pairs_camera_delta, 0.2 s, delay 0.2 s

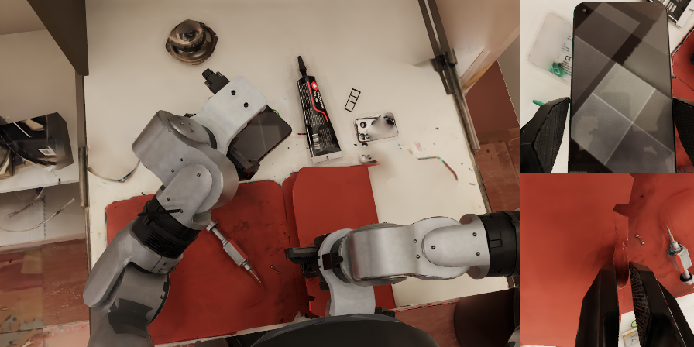R 64 118 628, -32 25 92, -94 1 -33, 9. L -33 -37 651, 32 -5 95, 70 68 -20, 73. Camera 688, 0 -31 -95

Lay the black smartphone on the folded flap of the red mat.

R: position x=+0 y=+0 z=+0 grip=-9 | L: position x=+47 y=+19 z=-17 rotation rx=-2.4 ry=+2.2 rz=+18.1 grip=-41
